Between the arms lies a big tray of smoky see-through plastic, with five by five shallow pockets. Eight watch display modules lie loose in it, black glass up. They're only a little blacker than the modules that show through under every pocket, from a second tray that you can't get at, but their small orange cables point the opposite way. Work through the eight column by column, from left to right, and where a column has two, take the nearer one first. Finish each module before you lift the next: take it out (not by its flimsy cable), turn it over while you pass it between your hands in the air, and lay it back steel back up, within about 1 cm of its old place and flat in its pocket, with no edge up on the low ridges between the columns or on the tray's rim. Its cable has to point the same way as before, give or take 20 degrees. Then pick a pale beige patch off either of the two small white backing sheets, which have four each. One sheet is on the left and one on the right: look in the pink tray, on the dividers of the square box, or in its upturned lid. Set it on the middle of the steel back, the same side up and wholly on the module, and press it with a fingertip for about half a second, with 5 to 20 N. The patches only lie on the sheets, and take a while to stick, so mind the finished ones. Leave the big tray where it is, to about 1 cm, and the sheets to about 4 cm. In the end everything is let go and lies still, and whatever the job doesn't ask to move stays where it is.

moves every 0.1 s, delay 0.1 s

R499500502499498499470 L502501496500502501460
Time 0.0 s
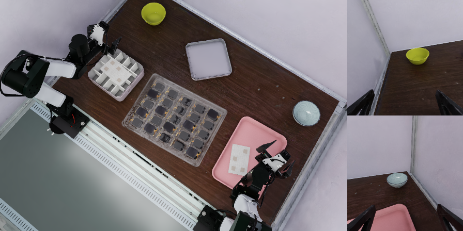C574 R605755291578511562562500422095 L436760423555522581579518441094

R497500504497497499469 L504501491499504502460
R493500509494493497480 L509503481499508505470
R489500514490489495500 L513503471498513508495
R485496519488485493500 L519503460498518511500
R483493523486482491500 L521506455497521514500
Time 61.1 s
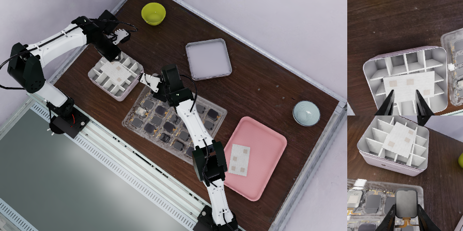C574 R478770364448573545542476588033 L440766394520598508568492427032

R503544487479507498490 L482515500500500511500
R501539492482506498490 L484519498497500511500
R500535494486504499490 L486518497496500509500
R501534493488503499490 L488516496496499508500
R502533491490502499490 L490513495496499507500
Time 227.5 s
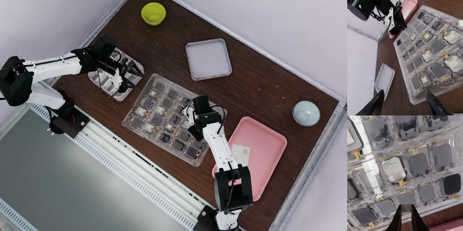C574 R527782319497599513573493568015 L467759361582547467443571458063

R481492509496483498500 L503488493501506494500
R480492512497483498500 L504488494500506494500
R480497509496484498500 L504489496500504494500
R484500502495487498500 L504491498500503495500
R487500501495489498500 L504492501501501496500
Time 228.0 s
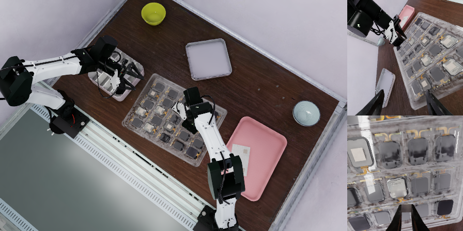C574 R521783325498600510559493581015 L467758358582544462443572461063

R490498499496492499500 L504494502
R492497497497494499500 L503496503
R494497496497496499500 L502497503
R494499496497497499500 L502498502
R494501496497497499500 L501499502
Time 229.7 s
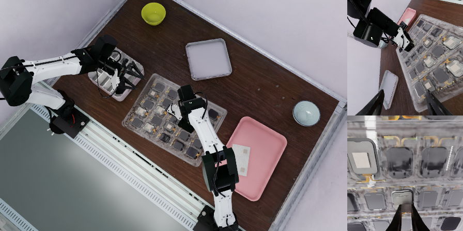C574 R517788325500600502551498586015 L468756358583541462445575462063

R499496501
R499496502
R499496502
R499496502
R499497501
R499497501
R500497501
R500497501
R500497501
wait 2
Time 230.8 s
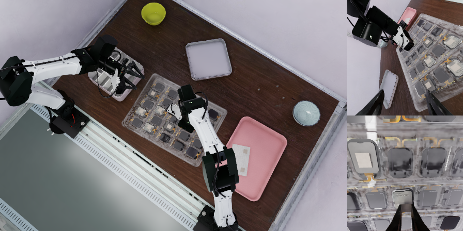C574 R517787325499600503551498586015 L468756358583542462445575463063

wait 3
R499503499499499500500
R497505498
R497505498
R497506498
R498507497498500499500
R498507497
R498507497
R498507497
R498508497
R498508497
R499508497
R500508497
R501507498
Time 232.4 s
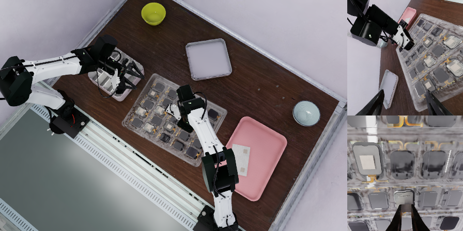C574 R516786325499600503550498587015 L468756358583542462445575462063

R502507498
R501507498
R501506499
R501503499
hold
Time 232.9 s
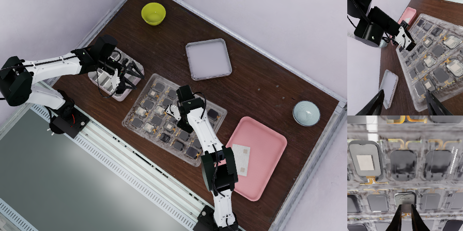C574 R516788325499600501550499587015 L468756358583542462445575462063

hold
hold
R501500500500500500514
R501500500500500500509
R501500500500499500505
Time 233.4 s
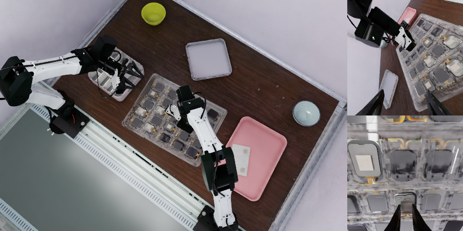C574 R516788325499600501550499587022 L468756358583542462445575462063

hold
hold
hold
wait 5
R500500500500500500482
R500500500500500500482
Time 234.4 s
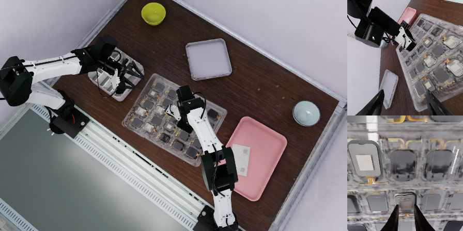C574 R516788325499600501550499587020 L468756358583542462445575462063

R500500500500500500490
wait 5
R500503498499500499500
R501505497
R501508496497500499500
R502511495497500499500
R502512494496500498500
R502513494496500498500
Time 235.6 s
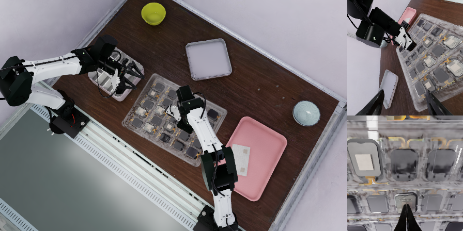C574 R516789324500600500550500587001 L468756358583542462445575462063

R502514493496500498500
R503516493495500498500
R503518492495500498500
R503520490494500498500
R504522489493500498500
R504524488492500497500
R505526486492500497500
R505529485491500497500
R505530484491500497500
R506532483490500497500
R506535481489500496500
R507536480488500496500
R507538478487500496500
R508540477487500496500
R500500500500500500500
hold
R500500499
hold
R500486502503500501500
R499471505507500502500
R498460507510500503500
R497449509513500504500
R499456502513500505500
R502470494510500506500
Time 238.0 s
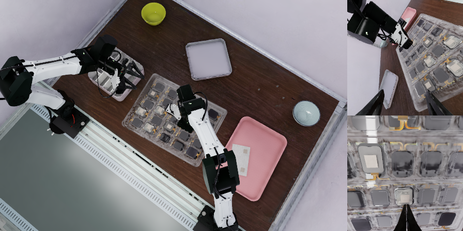C574 R516782325498600506550496587001 L468756358583542462445575462063

R505487477508499508500
R504497469509497512500
R502496479510498512500
R499491484513498515500
R496490487516497516500
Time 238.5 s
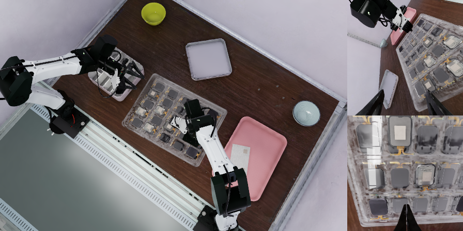C574 R520781311491599510549496587001 L468756358583542462445575462063

R498496477514497517500
R497493486512497514500
R494492496512497513540
R493495499511497511540
R495501492508498510529
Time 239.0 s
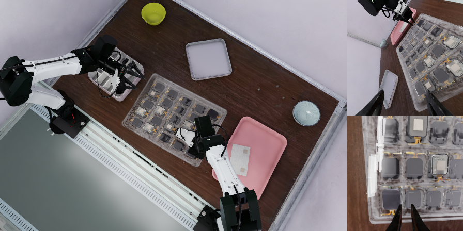C574 R521782301480597516548495588027 L468756358583542462445575462063

R496499492507498509500
R495495499507498509500
R495495503506499508500
R495497504505499507500
R495499502504499506500
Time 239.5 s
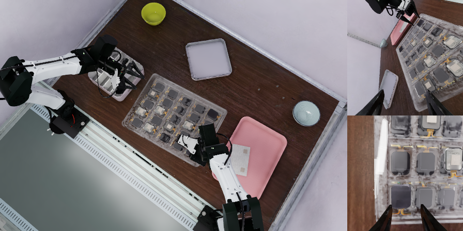C574 R522785296474595518547496588043 L468756358583542462445575462063

R496500501503499505500
R496500501503499505500
R496499503503500505500
R496497504503500505500
R496496505503500504500
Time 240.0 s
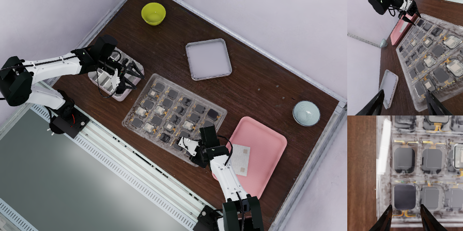C574 R522787294473595516546498589043 L468756358583542462445575462063

R496495506504500504500
R496495506504500504500
R496495506504500504500
R496495505503500504500
R496495505503500503500
R497495504503499503500
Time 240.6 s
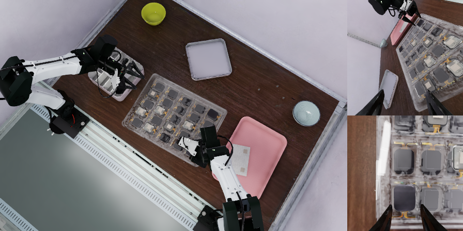C574 R522787295471594517546498589043 L468756358583542462445575462063

R498496503
R499498501
hold
hold
hold
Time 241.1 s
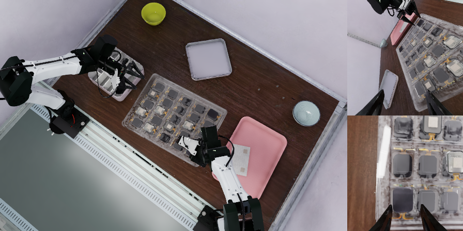C574 R521786296469593520546497589043 L468756358583542462445575462063

R501505499498501499500
R502507498496501499500
R502508498496501499500
R502511497495501499500
R502513496494501499500
R502512496495501499500
R502512496495501499500
R502511496495501499500
R501511496495501499500
